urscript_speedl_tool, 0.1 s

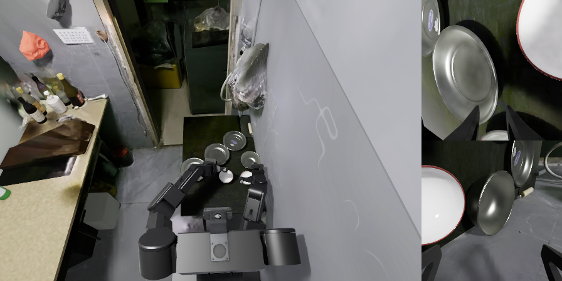R 243 1165 560, -2 60 80, -3 -80 60, 99. L 7 1212 624, 25 79 56, -10 60 -79, 27. Camera 1278, -1 83 55, 100 1 0

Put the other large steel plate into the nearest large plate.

speedl(in_tool([0.000, 0.000, 0.000, 0.00, 0.00, 0.00]), a=5) # right
rq_move(2) # right
speedl(in_tool([0.009, -0.001, 0.089, -0.06, -0.01, 0.01]), a=5) # left
rq_move(176) # left
